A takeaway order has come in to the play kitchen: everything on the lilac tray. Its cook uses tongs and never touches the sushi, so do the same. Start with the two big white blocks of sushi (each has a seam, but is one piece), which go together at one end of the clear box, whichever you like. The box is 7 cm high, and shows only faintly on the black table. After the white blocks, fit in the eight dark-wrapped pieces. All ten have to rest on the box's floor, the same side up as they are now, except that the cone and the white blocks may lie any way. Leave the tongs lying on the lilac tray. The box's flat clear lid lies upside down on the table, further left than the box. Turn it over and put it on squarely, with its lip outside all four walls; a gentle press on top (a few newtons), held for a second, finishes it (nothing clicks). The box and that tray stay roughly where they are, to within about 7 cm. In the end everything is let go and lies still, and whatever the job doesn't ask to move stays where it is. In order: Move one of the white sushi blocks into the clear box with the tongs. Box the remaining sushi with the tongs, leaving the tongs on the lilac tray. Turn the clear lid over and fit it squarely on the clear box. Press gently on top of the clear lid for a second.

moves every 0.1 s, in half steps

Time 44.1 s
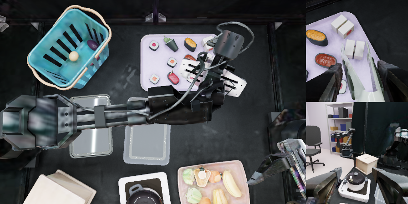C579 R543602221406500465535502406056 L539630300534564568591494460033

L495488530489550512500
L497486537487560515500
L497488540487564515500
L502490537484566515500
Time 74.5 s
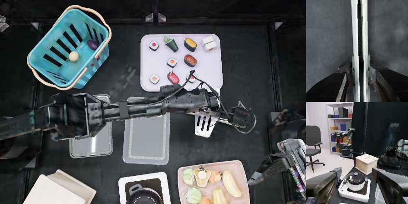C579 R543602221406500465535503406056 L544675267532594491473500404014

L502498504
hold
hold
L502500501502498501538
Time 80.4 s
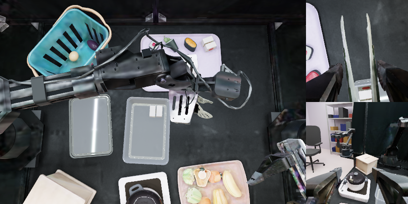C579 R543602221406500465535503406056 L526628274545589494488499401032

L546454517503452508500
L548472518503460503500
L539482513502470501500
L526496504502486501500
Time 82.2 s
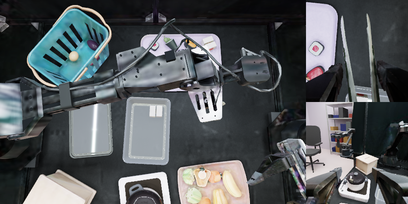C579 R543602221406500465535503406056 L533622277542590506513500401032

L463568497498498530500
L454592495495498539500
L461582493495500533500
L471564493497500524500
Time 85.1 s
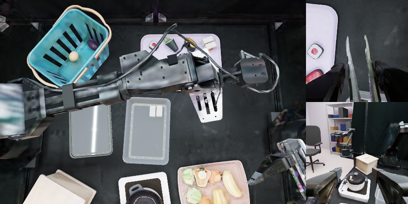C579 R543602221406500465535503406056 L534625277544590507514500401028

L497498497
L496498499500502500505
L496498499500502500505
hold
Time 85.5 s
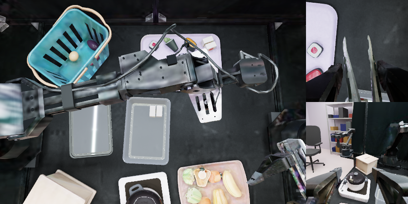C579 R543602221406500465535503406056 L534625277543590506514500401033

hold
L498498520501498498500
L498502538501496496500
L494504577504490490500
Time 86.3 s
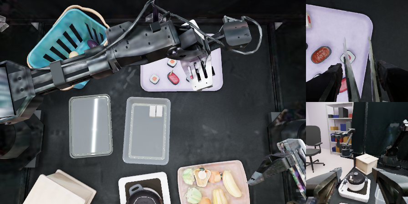C579 R543602221406500465535503406056 L532626299552584513522501403033

L486508631503482481500
L486510626503482484500
L487508621503482484500
L490510600502486489500
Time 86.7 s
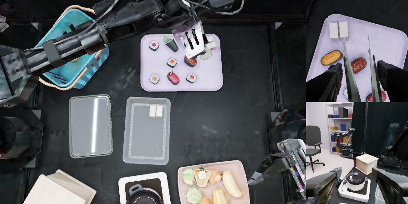C579 R543602221406500465535503406056 L530625318559578521531501405033

L492520578501490493500
L497524546500494497500
L500524524
L501522514
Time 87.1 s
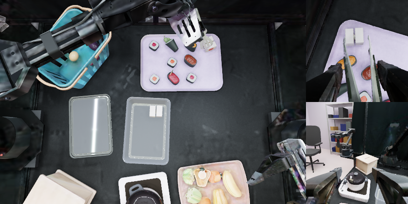C579 R543602221406500465535503406056 L529625324561576523534501406033

L501524511
L499524510
L499524510
L499520510
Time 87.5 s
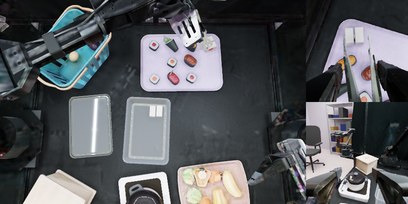C579 R543602221406500465535503406056 L530626325561576523534501406033

L498512511
L498504509
L500500506
hold
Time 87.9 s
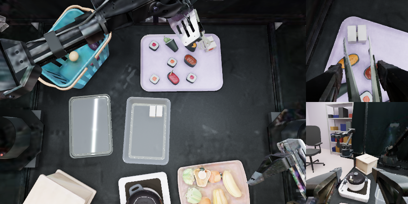C579 R543602221406500465535503406056 L529628326560577523535501406033

L503498497
L503496497
L501496498
L503496497
L503496497
L501496498
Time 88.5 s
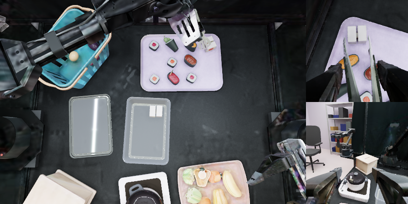C579 R543602221406500465535503406056 L529628326560577523535501406033

hold
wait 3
L509502502500500500493
L516504503499500502493
L524510505499500502495
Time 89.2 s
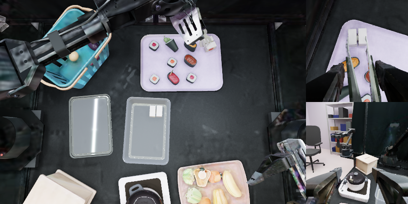C579 R543602221406500465535503406056 L531628327560576523535501406029

L527512505
L531512504499500502505
L533512502499500502505
L530512499
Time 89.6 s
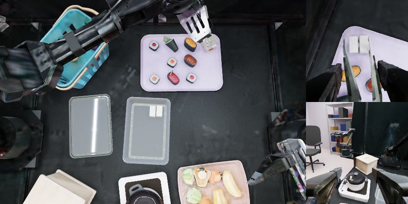C579 R543602221406500465535503406056 L536629329560577523535500406033

L527508497
L517504496
L510502495
L507500492
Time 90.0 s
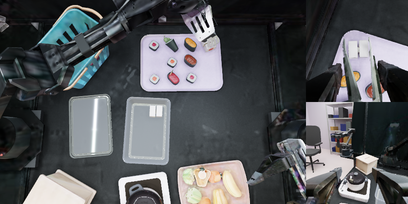C579 R543602221406500465535503406056 L538630330560577523535500406033

L504502493
L502502494
L504502493
L504502493
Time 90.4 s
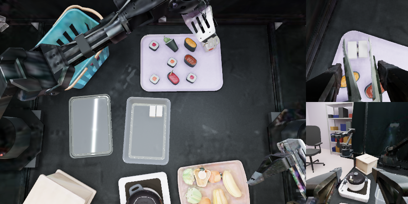C579 R543602221406500465535503406056 L538630329560577523535500406033

L501502496
hold
hold
hold
L499506504
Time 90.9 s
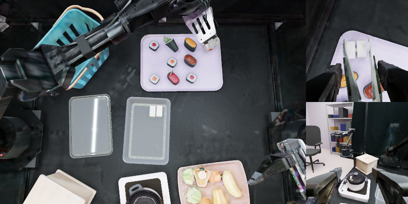C579 R543602221406500465535503406056 L539630329560577522535500406033

L498512506
L500520506
L502528504
L503528505
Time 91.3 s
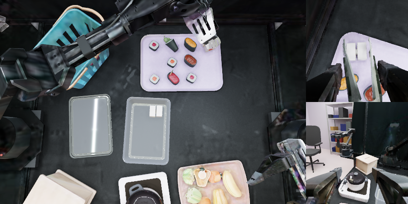C579 R543602221406500465535503406056 L539631329560576523535500406033

L503534505499500504500
L502532504
L499516504
L499502504
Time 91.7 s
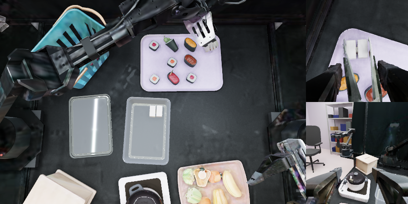C579 R543602221406500465535503406056 L540636329559578522535500406033

hold
L499498504
L499498504
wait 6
L498502499500510500500
L495500496501520498500
L490500499501528498500
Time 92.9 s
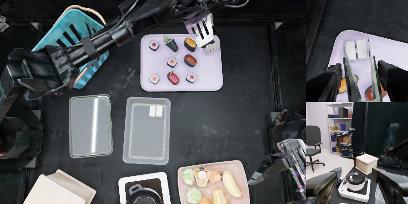C579 R543602221406500465535503406056 L540637328561578518526502403034

L485500502501532498500
L485490502503532497500
L483486501503532497500
L488482487500524500500
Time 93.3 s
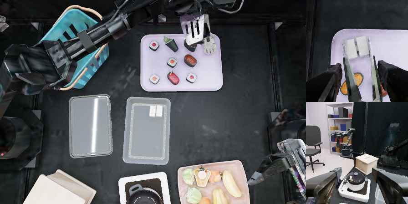C579 R543602221406500465535503406056 L539638328563577508508505400034

L491484474499516502500
L497482460499512504500
L501478456500510503500
L503474444502512504500
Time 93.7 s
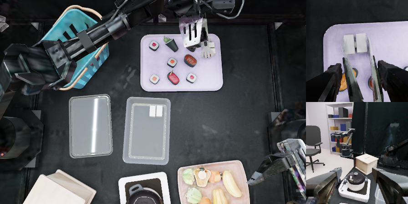C579 R543602221406500465535503406056 L538639324561580503499504400034

L507474440502512504500
L505476440500512506500
L503476444502510504500
L502472449503512503500
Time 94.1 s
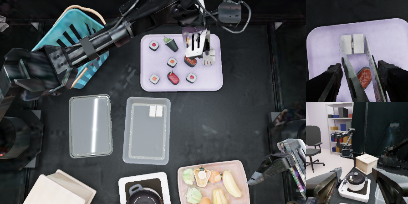C579 R543602221406500465535503406056 L539639316557582500493505400034

L501474448502516501500
L494478458501526496500
L491480468499532492500
L486480480499534489500
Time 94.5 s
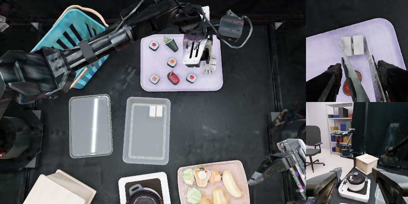C579 R543602221406500465535503406056 L539639309557581491475507403034

L482480490498532487500
L480480498498532487500
L480480501498532487500
L483484498496532489500
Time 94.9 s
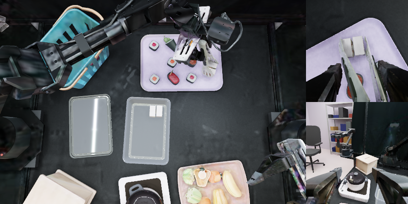C579 R543602221406500465535503406056 L537638309559578481458510410034

L484486497495532488500
L487492497495534488500
L489502498496534489500
L493502496497524495500
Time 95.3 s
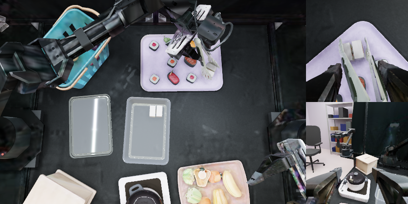C579 R543602221406500465535503406056 L534637308559574467439514422034

L496498499497512497500
L501488490497498503500
L505478488502488507500
L501464493499488504500
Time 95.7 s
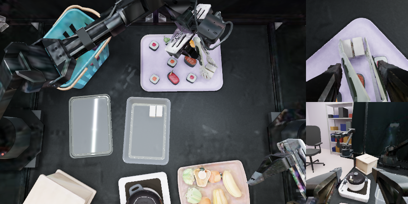C579 R543602221406500465535503406056 L534637308557576468439512421034

L497446492495494496500
L494440489494486495500
L492440488494474498500
L496452480493454505500
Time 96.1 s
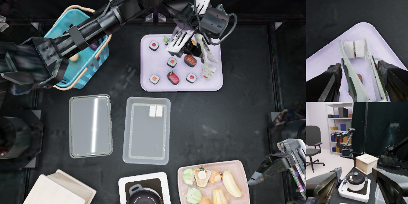C579 R543602221406500465535503406056 L534631308560575473450510414034

L499468470494440510500
L506472457495432512500
L507474453495430514500
L508474457497426513500
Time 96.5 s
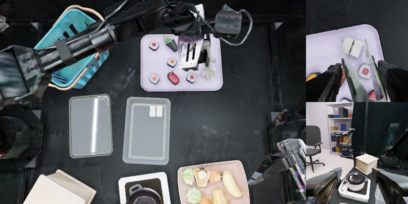C579 R543602221406500465535503406056 L535628303560580497491502400034

L506480466497424513500
L504484469498424506500
L499484470498426499500
L499480470498426493500
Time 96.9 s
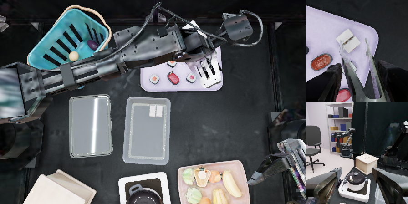C579 R543602221406500465535503406056 L537628298553582521540497408034

L495488469497424492500
L495492469498430493500
L497494473500438494500
L500500482501454496500
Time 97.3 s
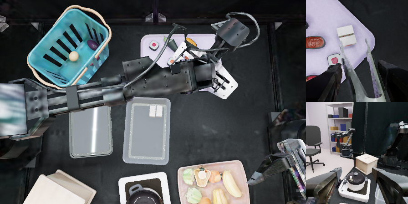C579 R543602221406500465535503406056 L536626293545581539574491433034

L501504487501466498500
L500504494503482500500
L498504499502492501500
hold
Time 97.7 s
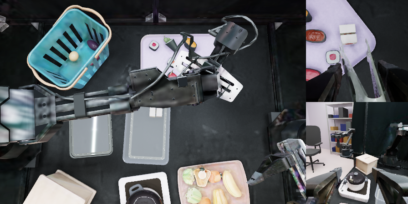C579 R543602221406500465535503406056 L536627292541580543581491442034

hold
hold
L500504500
hold
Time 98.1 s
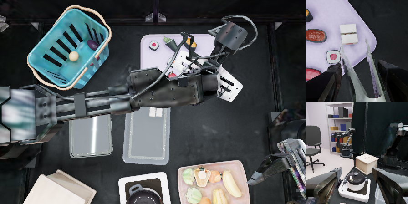C579 R543602221406500465535503406056 L536627293540580544581491442034

hold
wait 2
L507504517498498499500
L512504535495494496500
L516512551494492495500
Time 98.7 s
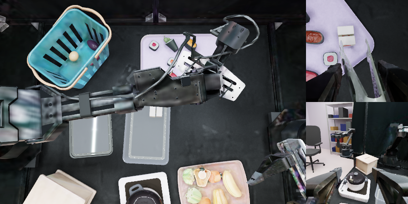C579 R543602221406500465535503406056 L538628294541580543582489443034

L514518566493490496500
L510534559493492499500
L506544542493496502500
L503538524
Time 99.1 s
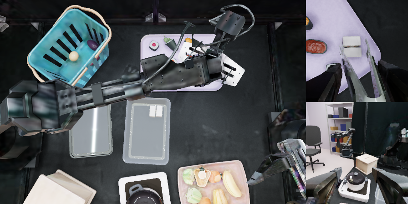C579 R543602221406500465535503406056 L540634301539582542584487447034

L504528514497502500500
L501514511
L496514510
L494512513
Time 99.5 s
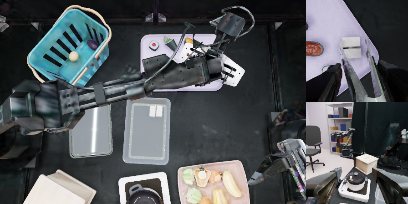C579 R543602221406500465535503406056 L542635301541582541583485446034

L494510513
L494508513
L494506513
L495504509
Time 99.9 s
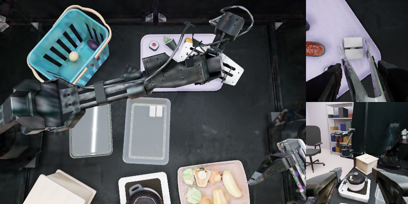C579 R543602221406500465535503406056 L541636302540582541583486447034

L496504507
hold
hold
hold
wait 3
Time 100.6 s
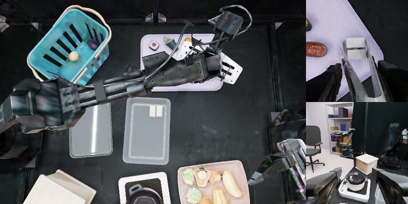C579 R543602221406500465535503406056 L541637303539583540583486447034

L500498497500500500466
L500498497500500500466
L500498500498498499471
L500498497498500499471
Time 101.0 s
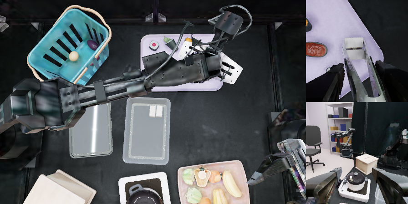C579 R543602221406500465535503406056 L541637303539582541583486447029

L500498497498500499471
L500484497
L498470496500502500490
L494448498503520500490
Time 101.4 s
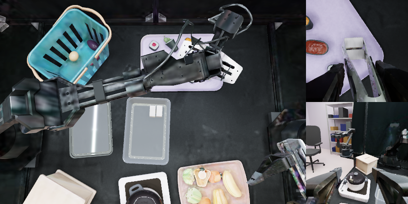C579 R543602221406500465535503406056 L540635302539583539582487445029

L493434499504536501490
L470418492503550503490
L444414485500554503490
L426422475499556504490
